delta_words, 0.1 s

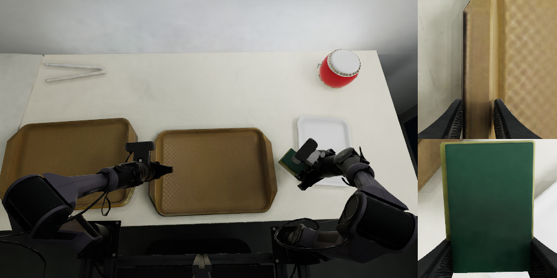R 341 871 228, -17 97 17, 69 -1 72, 56. L -170 904 238, 8 94 33, 99 -10 5, 27. Camera 942, 2 93 36, 100 -2 0

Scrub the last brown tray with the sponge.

R right 38 down 6 away 17 cw 8 close 41 L close 27
